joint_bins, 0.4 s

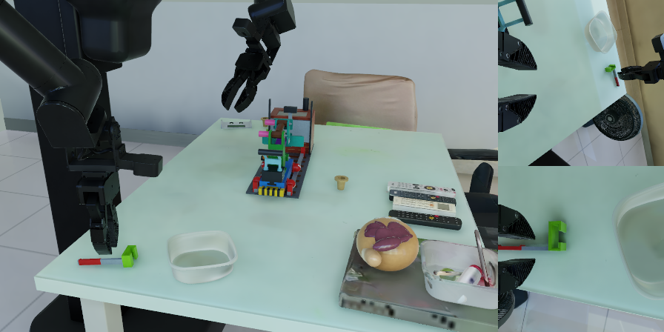R joints -2 -90 58 -119 -93 30 -27, 135 -400 51, 1 0 -100, 20 -98 0, 25. L joints -108 55 -142 -123 45 1 -30, 258 62 240, -25 -66 -71, -94 34 1, 32. Camera 648 -1114 556, -26 89 -37, 96 28 0

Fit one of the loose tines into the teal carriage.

129 139 129 139 135 129 129 62 128 128 128 128 128 128 128 79
